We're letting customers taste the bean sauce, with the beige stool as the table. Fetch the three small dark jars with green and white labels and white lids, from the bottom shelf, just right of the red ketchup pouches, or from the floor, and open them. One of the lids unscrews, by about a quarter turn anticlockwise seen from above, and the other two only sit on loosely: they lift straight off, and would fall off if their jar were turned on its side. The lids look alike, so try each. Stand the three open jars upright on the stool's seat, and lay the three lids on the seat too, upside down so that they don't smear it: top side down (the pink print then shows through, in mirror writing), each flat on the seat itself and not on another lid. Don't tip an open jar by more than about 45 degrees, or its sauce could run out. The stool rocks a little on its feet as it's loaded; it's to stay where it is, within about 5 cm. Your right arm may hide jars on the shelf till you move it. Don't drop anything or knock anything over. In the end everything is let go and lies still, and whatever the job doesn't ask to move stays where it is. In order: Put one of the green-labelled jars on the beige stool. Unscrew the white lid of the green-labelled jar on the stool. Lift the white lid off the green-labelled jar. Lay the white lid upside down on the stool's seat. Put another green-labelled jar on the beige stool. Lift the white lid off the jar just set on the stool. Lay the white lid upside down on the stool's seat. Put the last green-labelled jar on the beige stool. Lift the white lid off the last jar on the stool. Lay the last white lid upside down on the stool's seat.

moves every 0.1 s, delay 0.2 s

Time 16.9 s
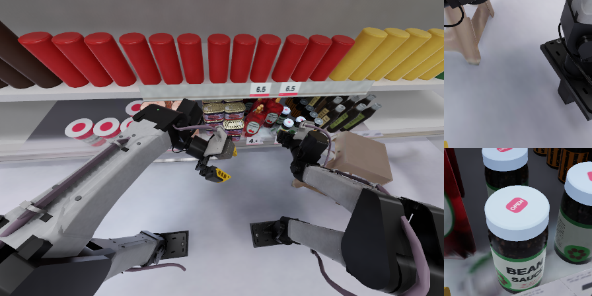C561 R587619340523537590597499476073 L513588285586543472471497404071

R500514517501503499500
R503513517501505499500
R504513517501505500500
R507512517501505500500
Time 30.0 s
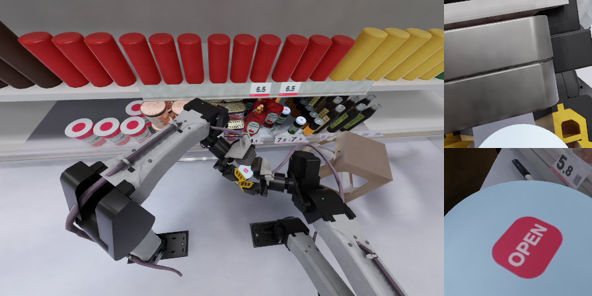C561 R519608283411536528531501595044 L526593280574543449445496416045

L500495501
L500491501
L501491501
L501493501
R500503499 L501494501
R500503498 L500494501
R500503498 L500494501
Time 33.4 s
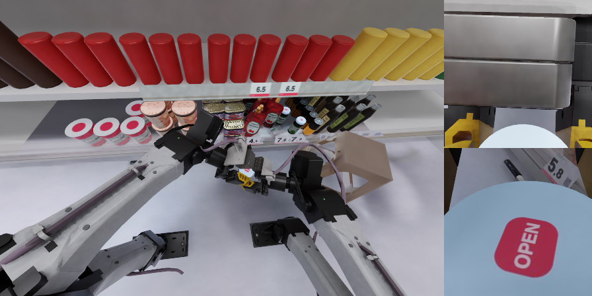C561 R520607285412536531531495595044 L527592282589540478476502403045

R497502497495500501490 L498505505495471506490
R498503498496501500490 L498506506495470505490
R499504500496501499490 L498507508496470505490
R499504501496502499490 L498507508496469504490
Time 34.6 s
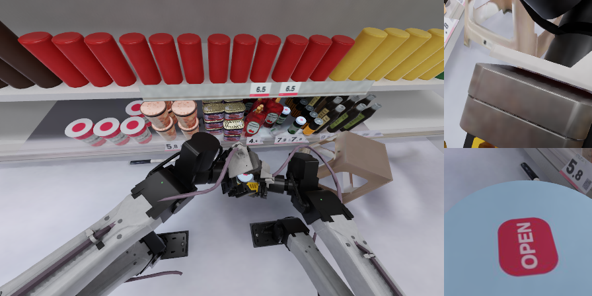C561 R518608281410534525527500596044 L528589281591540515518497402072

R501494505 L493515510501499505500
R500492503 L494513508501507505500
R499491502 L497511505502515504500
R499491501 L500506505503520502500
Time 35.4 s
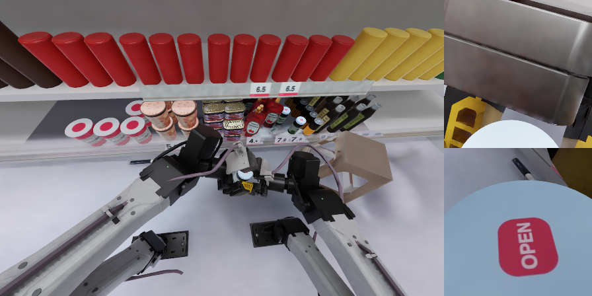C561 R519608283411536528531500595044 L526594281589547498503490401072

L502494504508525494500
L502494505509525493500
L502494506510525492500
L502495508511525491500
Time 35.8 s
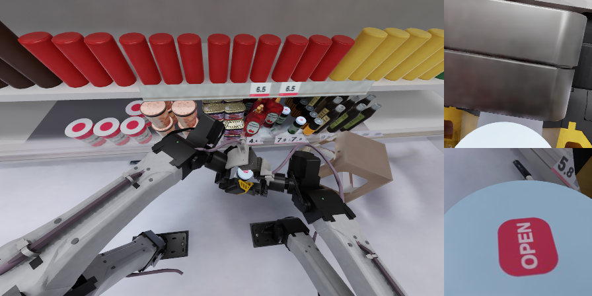C561 R519607283411536528530500595044 L526594279585547475480486403072

L502496509512525490500
L502498511513525488500
L503500513514518488500
L503502514514511488500
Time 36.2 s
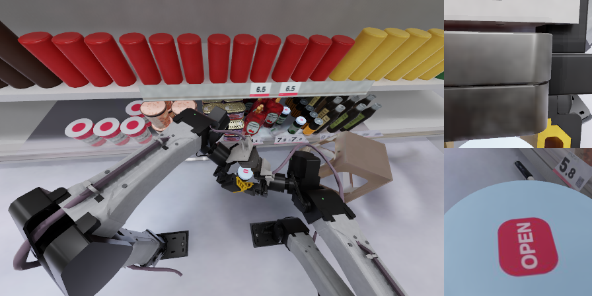C561 R519607283411535527529500596044 L526592277576545453457482412072

L501502511510505491500
L500502509505502495500
L500503509503501497500
L500503509502500497500
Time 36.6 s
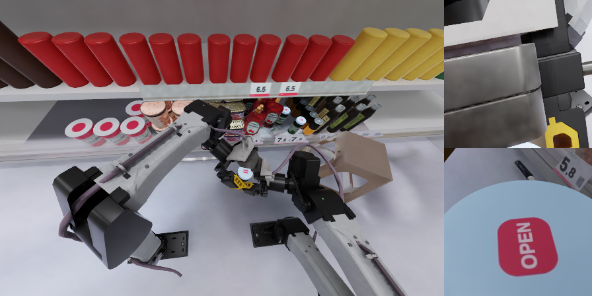C561 R519607283411536527529500596044 L526592278574544449445494417072

L500503508
L499502505
L500501503
hold
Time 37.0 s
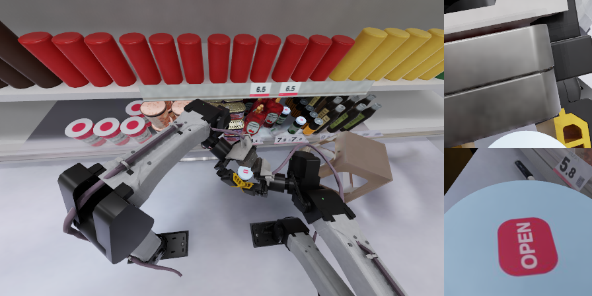C561 R519607283411536527529500596044 L526593280575543449445497417072

hold
hold
L500500500499500501462
L500500500499500501462
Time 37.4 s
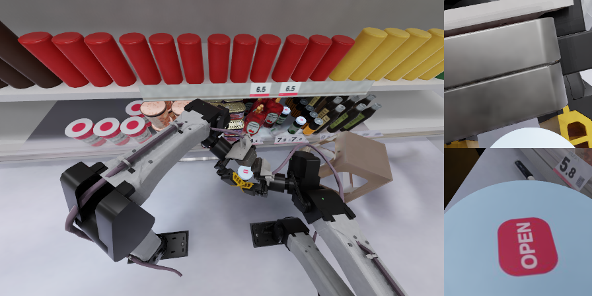C561 R519607283411536527529500596044 L526593280575543449445498417072

L500501500499500501482
L501501501501500500490
L500501501501500500490
L500501501501500500491
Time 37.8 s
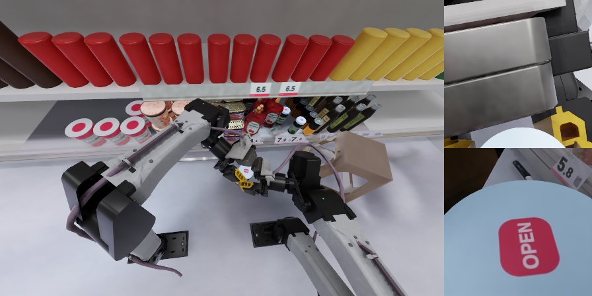C561 R519607283411536528530500595044 L526593280574543449445496417045

L501500501501493500490
L501499502501486500490
R496498495500497502490 L498497498497480502490
R493496492499495504490 L497495495494478504490
R493497491497495504490 L496496495492477505490
R493499491496495504490 L496496496491476505490
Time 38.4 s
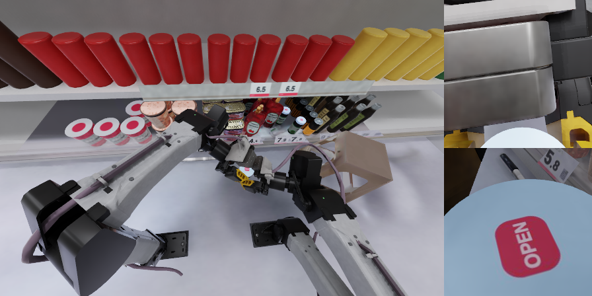C561 R521608286413538533534497594044 L527593282582542461456504410044

R494499491497496503490 L496497497492475506490
R496500493497497502490 L496498499493474506490
R497502495498498501490 L497498501494474505490
R499502497 L497499502495473505490
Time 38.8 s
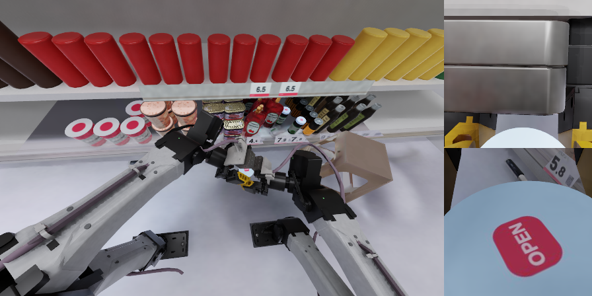C561 R520607284412536530532498595044 L527592282589540479476501403044

R500503498 L498499503496473504490
R500503499 L498501504497472504490
L497505505496471505490
R503503505 L494511504494470505490
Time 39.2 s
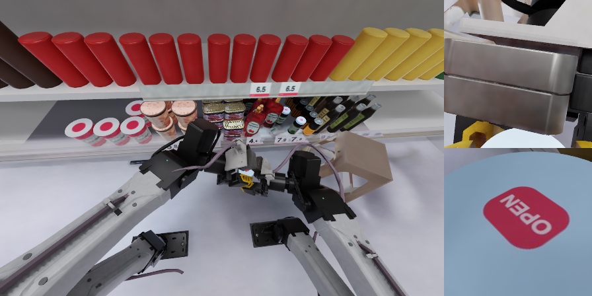C561 R518607283410535527529502596044 L528589282592540498498501400044

R505505507501504498490 L492510505494477505490
R505504507501504498490 L491508505495484504490
R504505506501503498490 L492508504496489504490
R503504505501503498490 L493507500498493503490
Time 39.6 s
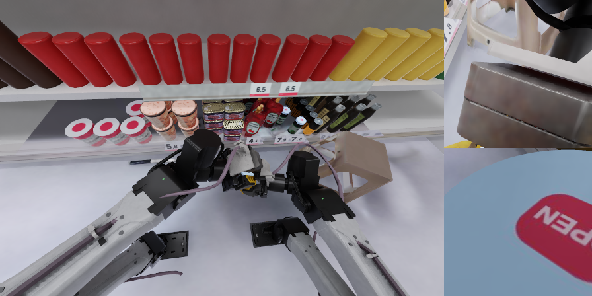C561 R518607282409534525527502596044 L528589283590541516518499402044

R503503504 L494506498499494503490
R503502503 L495506497499496502490
R502502502 L495505496499496502490
R501502501 L496505497499497502490
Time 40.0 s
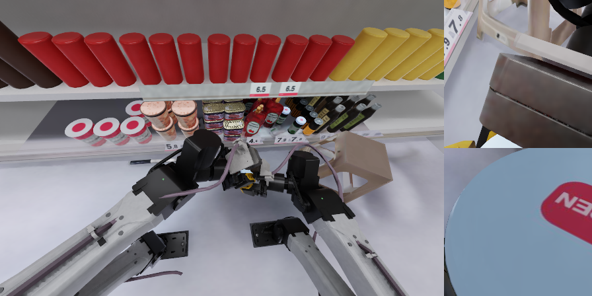C561 R518607282410535526528500596044 L528589284588542520523498403044

L497504498
L499502500
hold
hold
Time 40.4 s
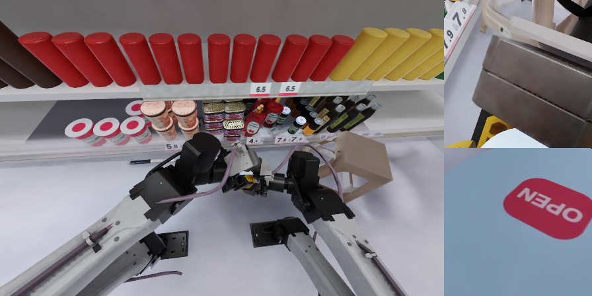C561 R518608283411536527529500596044 L527590284587544522526498403044

hold
L500499498500506500490
L500496498500512500490
L502492497501520499490
R500497500 L504489499502526498490
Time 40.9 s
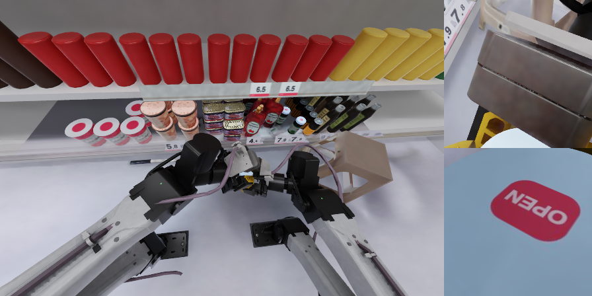C561 R519608283411536527530501596044 L526591283587545521525497403045

R500497500 L505490499503521497490
R500497500 L505490499504515495490
R507498498 L495490499504509495490
R515499495 L486490502503506496490
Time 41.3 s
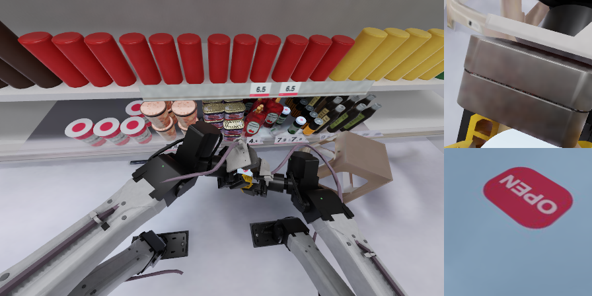C561 R519608283411536527530501595044 L526591282588547504508494400045

R525496497502500501490 L480490503502504496490
R530488502509500501490 L479487502503504495490
R533481513514501501490 L481484501502504494490
R533479519517503500490 L483485500500504494490
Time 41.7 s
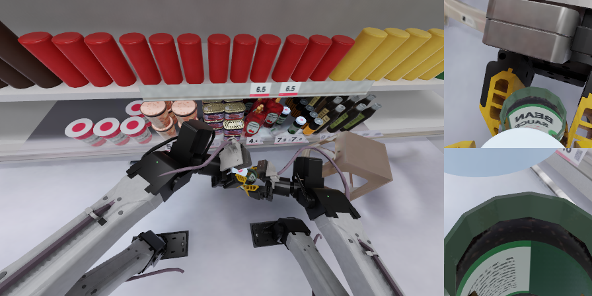C561 R526611280413540529536512592044 L521592282588547502506492400045

R533478523518505499490 L491484502496503493490
R533479523515506499490 L497481504494502491490
R532480523512507500490 L503479506491501490490
R533481523509509501490 L505479508488499491490
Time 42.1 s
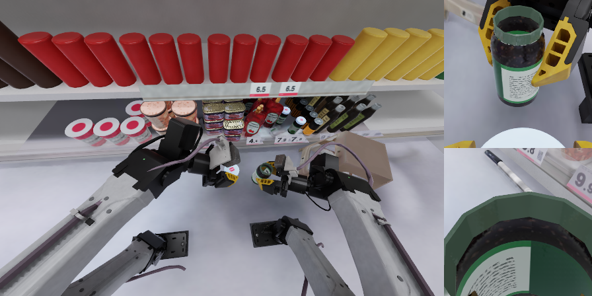C561 R538608286417538539545507589044 L516591283589546500506488401045

R533482523507510501490 L509480510487498491490
R533482522506510502490 L510482511486498492490
R533482522504511503490 L511483510484498492490
R534482522503512503490 L512484510484498492490
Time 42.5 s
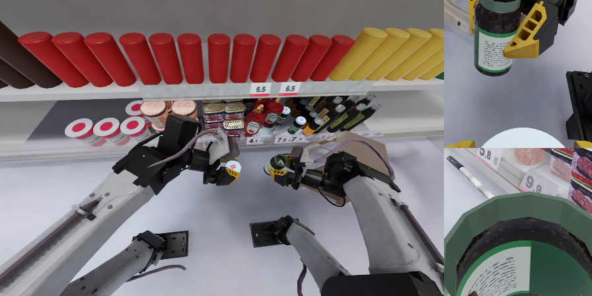C561 R550605294423537552556502583044 L517588284592540498508477403045

R534482520502512504490 L513483509483498492490
R536482519501513505490 L513484509483498493490
R537483517501514506490 L513484508482499493490
R538482516501514506490 L514484507483499493490
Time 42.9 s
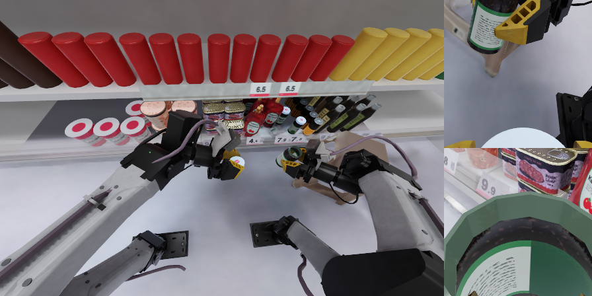C561 R563601300432537563567499574044 L520585287594535498512463408045

R538481514500514506490 L514484506483500493490
R538481513500514507490 L514485506483500493490
R539482512500514507490 L515486506483500493490
R539483512500515507490 L514487506482499494490
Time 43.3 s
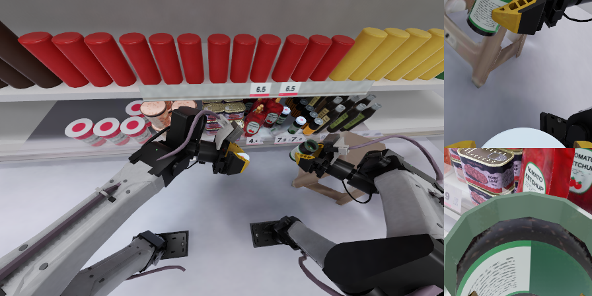C561 R576598305443536574579498562044 L523583290596529497513449415045

R539483512500515507490 L514489506481499495490
R538482511499515508490 L513490506481499495490
R538484511498515509490 L514490507481499495490
R539485511498515509490 L513490507481499495490
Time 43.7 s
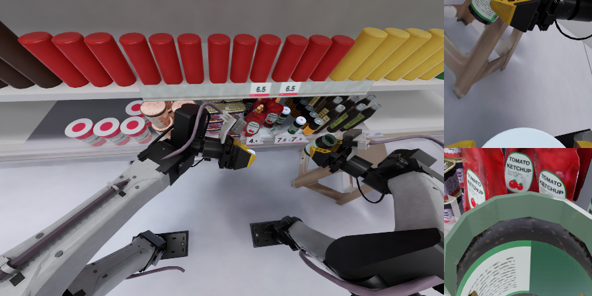C561 R590594309457534584588496547044 L527580292597522497512437423045

R540487511497515509490 L513492507481499495490
R541487511497516508490 L513493508482499495490
R542487510497516507490 L513494507481499496490
R543488508497517507490 L513497508480499497490
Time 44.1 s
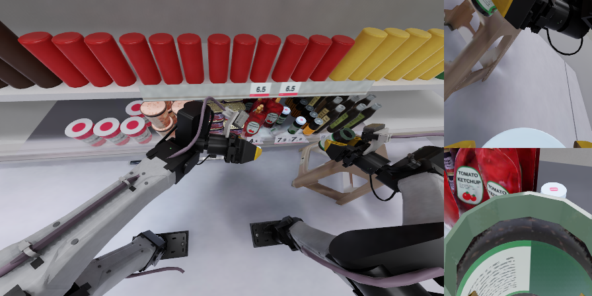C561 R603590312470531590594498533044 L530576294599516497510426434045

R545488505498517507490 L513496509481498497490
R546488503498517506490 L513495511482497496490
R546488501498517505490 L514494512483496496490
R547487500498517504490 L514495512482496497490
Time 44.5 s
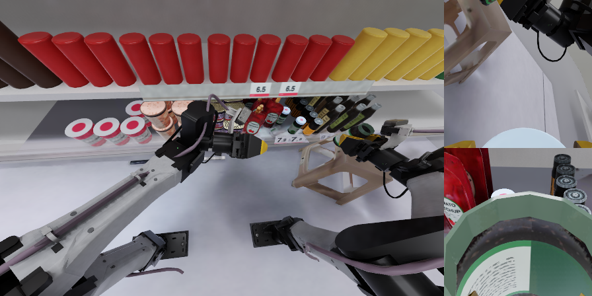C561 R617587314484531594599501517044 L534574295599510496507415447045

R548487499498518504490 L514497513482496497490
R549486499499518503490 L514494514483496496490
R549486498499518502490 L513492514483496496490
R549487498499518502490 L514492514483496496490
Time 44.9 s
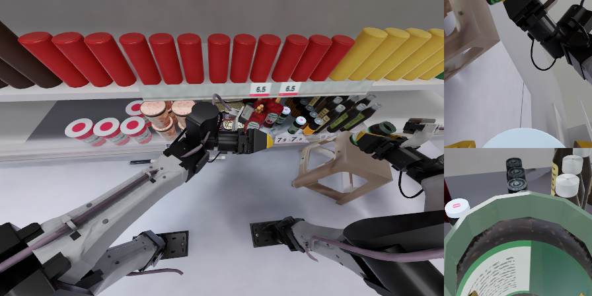C561 R630584314498531595600504500044 L537573297600506498505408462044

R550487498499518502490 L514490515484496495490
R551487498499518502490 L514489515485496495490
R552490499499516501490 L514490515484495496490
R552493501499514500490 L514490515485495496490
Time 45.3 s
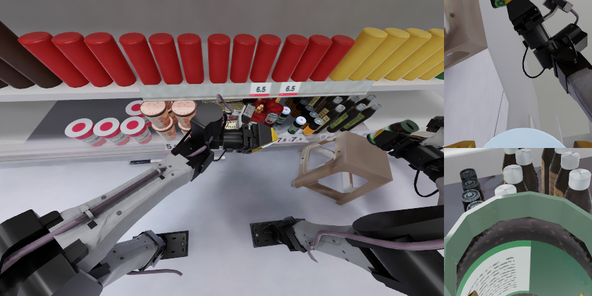C561 R644581314512531594599507485044 L541572299600502501502403478045

R550501503499510500490 L514489515486495495490
R547508505499507499490 L514489516486495495490
R533505503499505499490 L511492514489496496490
R522510502499504498490 L510492513490497496490
